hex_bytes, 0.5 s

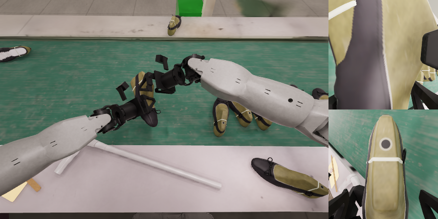R -56 502 428, -74 66 15, 66 65 39, 89. L -64 545 387, 59 48 65, 70 -70 -12, 66. Base. Head 0 57. Camera 679, 1 84 55, 100 -1 0

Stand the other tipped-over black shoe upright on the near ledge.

8377FD85A7E380E7F07CF8098037FF7FF809801B85800800800800800
